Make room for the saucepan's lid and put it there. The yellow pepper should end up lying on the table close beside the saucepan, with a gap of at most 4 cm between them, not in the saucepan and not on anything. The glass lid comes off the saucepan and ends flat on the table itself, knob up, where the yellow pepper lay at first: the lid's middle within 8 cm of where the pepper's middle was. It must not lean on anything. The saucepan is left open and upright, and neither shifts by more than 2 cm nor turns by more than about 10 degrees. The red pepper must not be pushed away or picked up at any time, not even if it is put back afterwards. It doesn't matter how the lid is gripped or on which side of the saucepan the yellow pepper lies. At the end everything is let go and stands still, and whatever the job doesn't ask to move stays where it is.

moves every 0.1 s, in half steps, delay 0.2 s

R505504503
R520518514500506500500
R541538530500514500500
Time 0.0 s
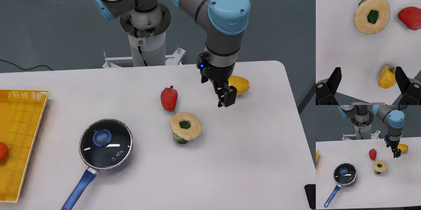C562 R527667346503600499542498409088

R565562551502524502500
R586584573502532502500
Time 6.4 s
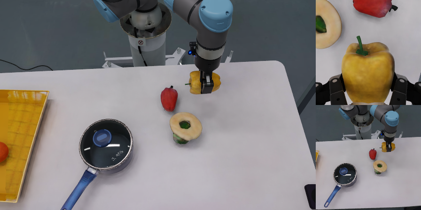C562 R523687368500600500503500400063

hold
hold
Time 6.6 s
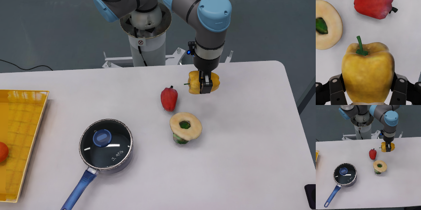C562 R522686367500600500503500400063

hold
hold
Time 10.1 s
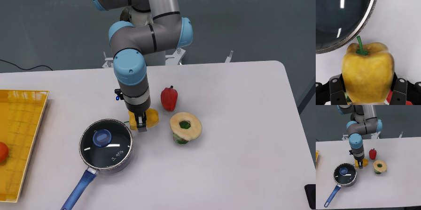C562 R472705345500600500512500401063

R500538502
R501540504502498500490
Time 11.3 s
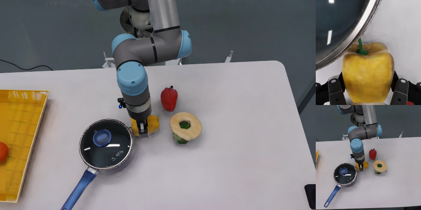C562 R473716345500600500513500401074

R501502504
R500502502
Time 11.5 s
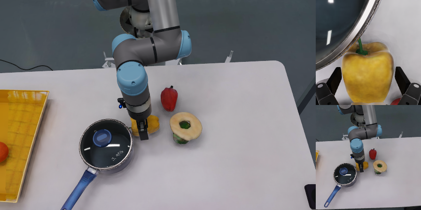C562 R473716345500600500513500401087

hold
hold
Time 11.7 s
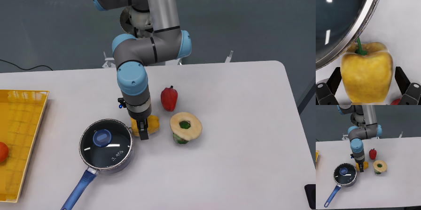C562 R473716345500600500513500401087

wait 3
R500470500
R500442500
R495402495
R490372490
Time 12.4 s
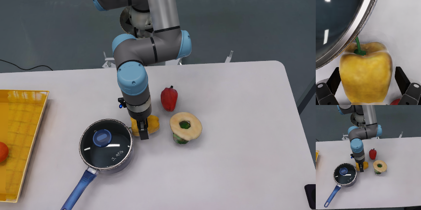C562 R473716345500600500513500401087

R462366469
R438368450
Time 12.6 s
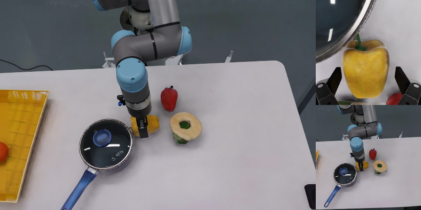C562 R473713345500600500513500401087

R416376435
R401384424
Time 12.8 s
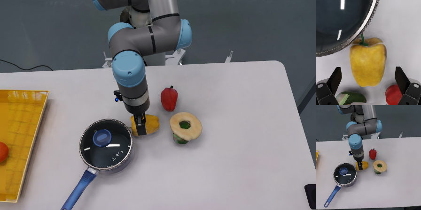C562 R471703344500600500512500401087

R391388418
R387394415
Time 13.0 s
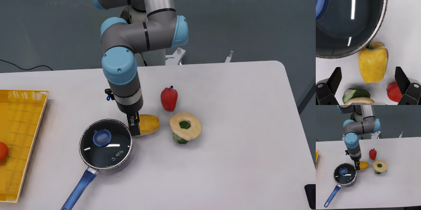C562 R466695340500600500512500401087

R384396413
R384398411
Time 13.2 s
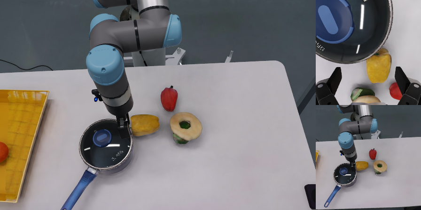C562 R460688335500600500512500401087

R411422434
R439448454
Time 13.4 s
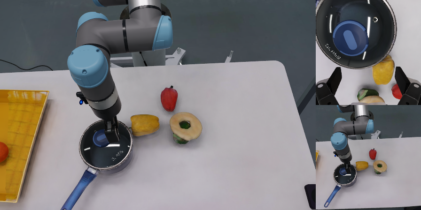C562 R453682330500600500512500401087

R466470475
R483484487
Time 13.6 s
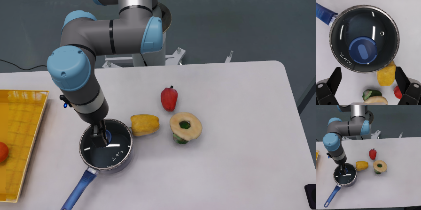C562 R447677325500600500512500401087

R490492494
R495496497
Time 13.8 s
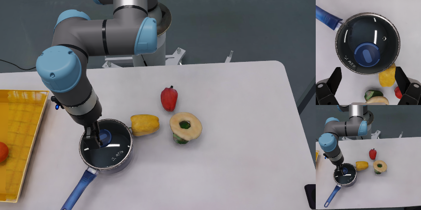C562 R445675323500600500512500401087

hold
hold
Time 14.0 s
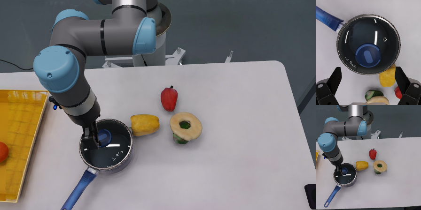C562 R444674323500600500513500401087

hold
hold
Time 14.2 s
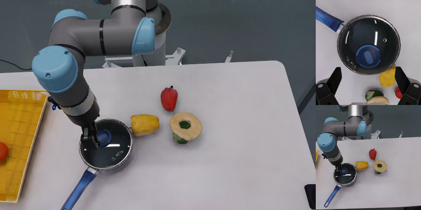C562 R444674323500600500513500401087

hold
R502514502
R502526502
R502530502
R504538501
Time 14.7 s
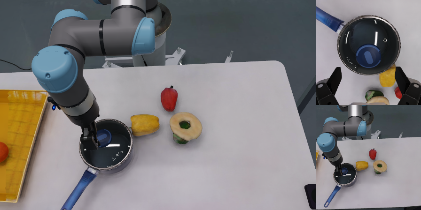C562 R444674323500600500513500401087

R504542501
R504538501
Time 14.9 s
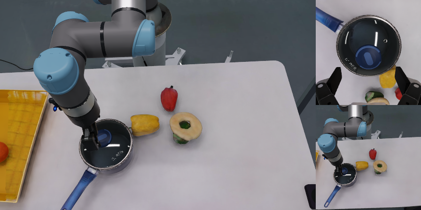C562 R444676323500600500513500401087

R502542502
R502544502
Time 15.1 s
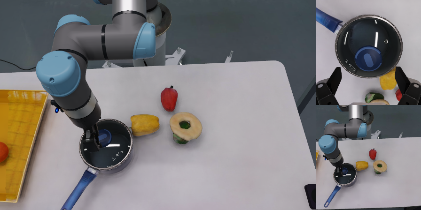C562 R444678323500600500513500401087

R502540502
R502542502
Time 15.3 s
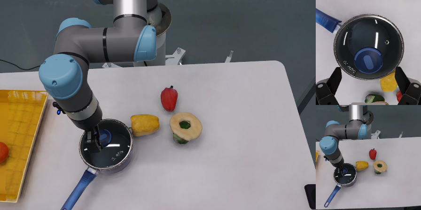C562 R444681323500600500513500401087

R502544502
R502538502
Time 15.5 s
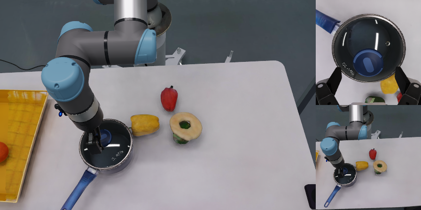C562 R444683323500600500513500401087

R502540502
R502538502
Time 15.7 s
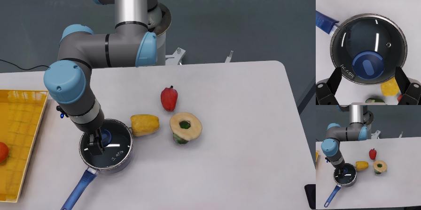C562 R444685323500600500513500401087

R502532502
R502524502500500500460
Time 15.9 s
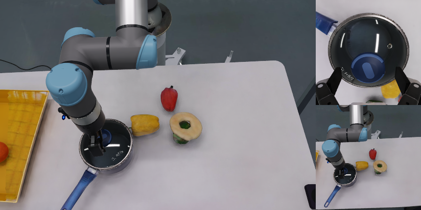C562 R444687323500600500513500401087

R500514500500500500460
R500508500500500500460
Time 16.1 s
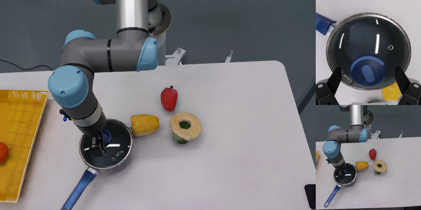C562 R445690323500600500513500401087

R500504500
R500504500500500500460
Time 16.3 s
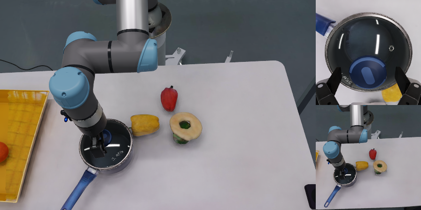C562 R445691323500600500513500401087

R500502502500500500460
R500502502502500500460
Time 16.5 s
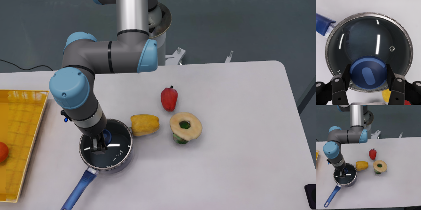C562 R445691323500600500513500401059

R500502502502500500460
hold
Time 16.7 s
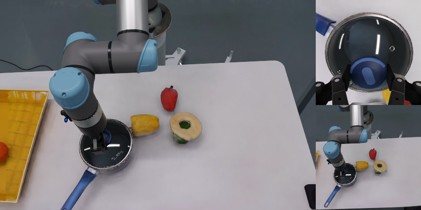C562 R445691323500600499513499401059

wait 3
R500486502
R500472502
R500448502
R500424500
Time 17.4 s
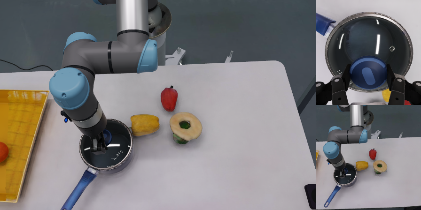C562 R445691323500600500513500401059

R500428498
R500444498
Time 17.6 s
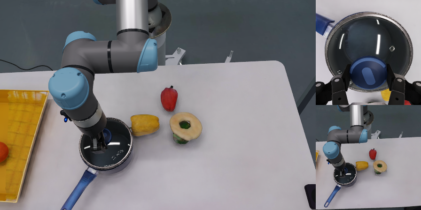C562 R445689323500600501513501401059

R500464498
R500478498
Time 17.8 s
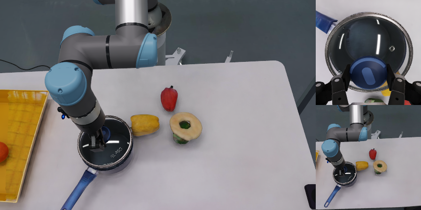C562 R445686323500600501513501401059

R500486498
R500494498
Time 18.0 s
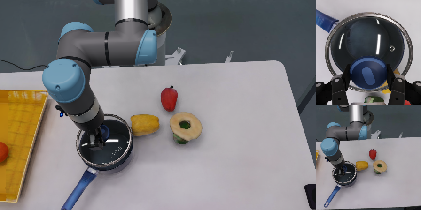C562 R445682323500600501513501401059

hold
hold
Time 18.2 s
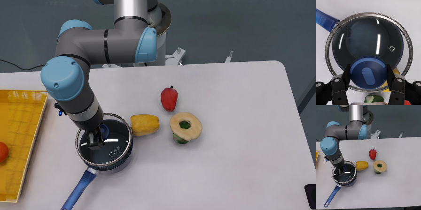C562 R445681323500600501513501401059

R500506500
R500506500
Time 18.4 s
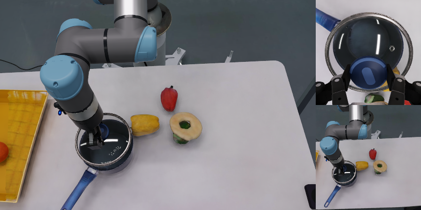C562 R445681323500600500513500401059

R500506500
R500506502
R500506502
